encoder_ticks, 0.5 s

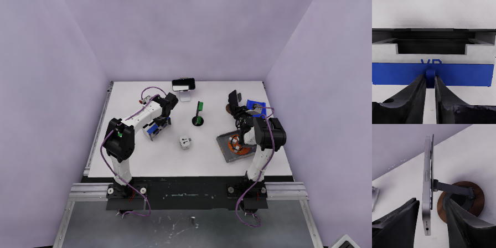R joints -3 115 32 83 -1 32, 465 -308 95, 100 -4 1, -3 -85 -53, 33. L joints -32 109 88 -63 -34 -76, 354 164 106, 38 43 -82, 73 -68 -2, 10. Camera -173 11 951, 52 -1 -85, -1 -100 0
2018,3354,2412,2989,2037,2407,33,1688,3285,3050,1336,1664,1181,10

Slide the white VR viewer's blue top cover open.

2024,3340,2404,2990,2037,2402,32,1689,3287,3050,1334,1667,1180,24
